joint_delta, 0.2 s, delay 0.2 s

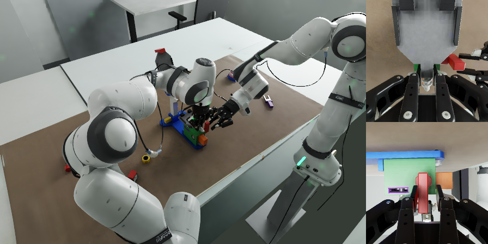R joints 13 1 10 -149 99 119 32, 362 -45 80, -1 93 -37, -100 0 2, 31. L joints 38 40 -99 -125 47 112 -81, 363 34 120, 3 -1 -100, 1 -100 1, 21. Camera -175 522 868, 57 -42 -70, -59 -81 0

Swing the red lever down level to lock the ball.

R511531509521516521482501 L500500500500500500500479
